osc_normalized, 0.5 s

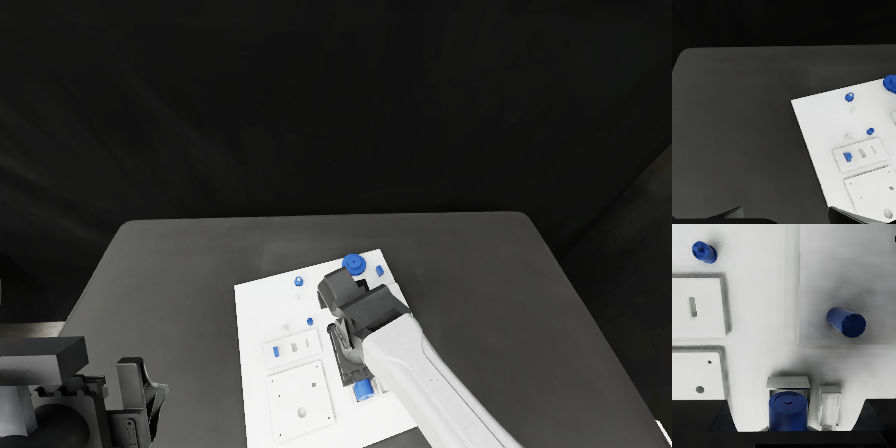R 374 -64 53, 8 2 -100, 23 -97 0, 29. L 341 243 228, 76 -2 -65, -3 -100 0, 74. Camera 269 -7 642, 63 -4 -77, -6 -100 1

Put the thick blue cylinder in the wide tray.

[0.033, 0.001, -0.001, -0.002, -0.034, -0.012, 1.00, 0.000, 0.000, 0.000, 0.000, 0.000, 0.000, -0.99]
